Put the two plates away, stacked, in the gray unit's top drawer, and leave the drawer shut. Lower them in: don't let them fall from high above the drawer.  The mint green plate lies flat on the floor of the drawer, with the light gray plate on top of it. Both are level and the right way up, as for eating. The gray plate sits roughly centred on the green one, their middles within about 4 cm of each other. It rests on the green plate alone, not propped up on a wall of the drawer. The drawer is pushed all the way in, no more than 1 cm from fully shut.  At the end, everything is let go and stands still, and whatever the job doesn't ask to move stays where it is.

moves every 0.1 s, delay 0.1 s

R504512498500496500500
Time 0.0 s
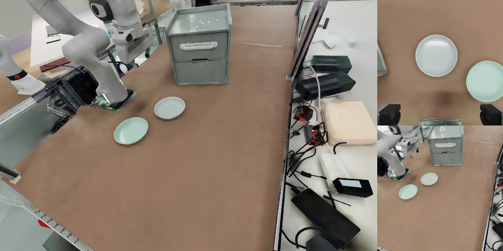C549 R433584428497600503458502409079e332494473

R508524496500492499500
R514546494500486499500
R518565492500481500500
R521580491500478502465
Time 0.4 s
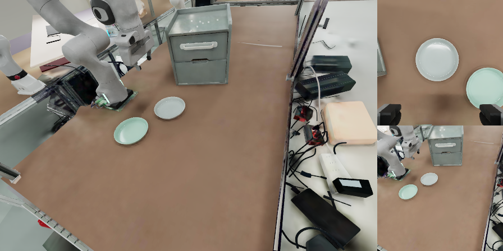C549 R437593426501600502470502405071e341491469

R523586490500476503465
R524588489499475503481
R525588488499474503500
R523582488499476502506
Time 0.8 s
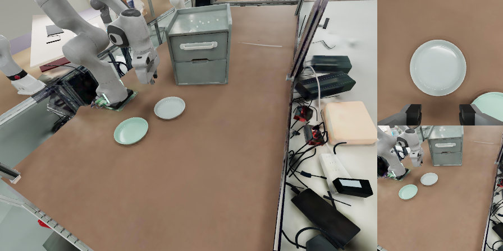C549 R442613424502600501490501400043e360488460

R524576488499477502500
R522564490499481502500
R521554492500485502500
R517540494500490501500
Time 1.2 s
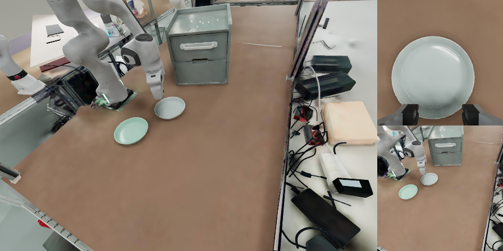C549 R447632421501600499512499401043e382491451

R513529497501493501500
R509518500501496500500
R506511501
R504507501
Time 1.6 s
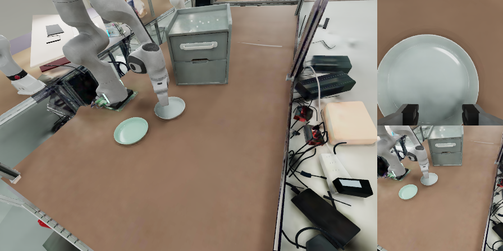C549 R450638419500600499517499401043e392495448

R503506501
R503506501
R502506501
R502506501
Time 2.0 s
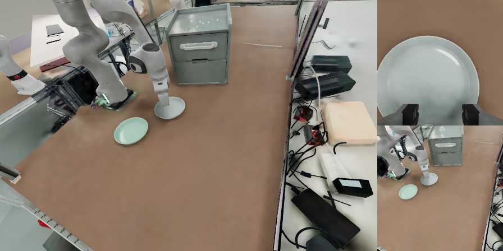C549 R450638420501600500517500402043e392495448

R501506500
R501505500
R501504500
R501503500
